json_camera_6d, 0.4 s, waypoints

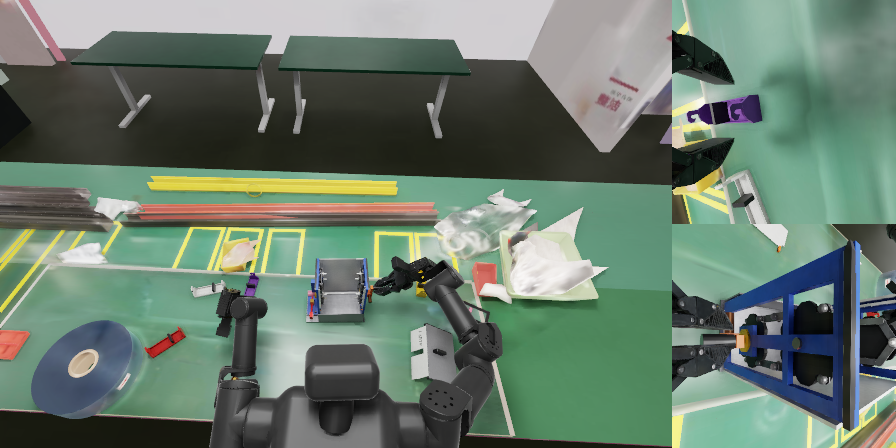R 170 268 1309, -71 46 53, -2 -77 64, 18. L -400 327 1353, -6 18 98, -97 -24 -1, 67. Camera 1324, 1 -64 -77
{"right": {"position": [0.170, 0.268, 1.309], "rotation": [-0.700, -0.447, -0.557, -0.018, -0.769, 0.639], "gripper": 0.018}, "left": {"position": [-0.400, 0.327, 1.353], "rotation": [-0.229, 0.954, -0.191, -0.972, -0.236, -0.013], "gripper": 0.067}}

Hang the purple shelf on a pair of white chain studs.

{"right": {"position": [0.170, 0.268, 1.309], "rotation": [-0.700, -0.446, -0.558, -0.018, -0.769, 0.638], "gripper": 0.009}, "left": {"position": [-0.407, 0.326, 1.354], "rotation": [-0.094, 0.982, -0.163, -0.995, -0.086, 0.055], "gripper": 0.068}}
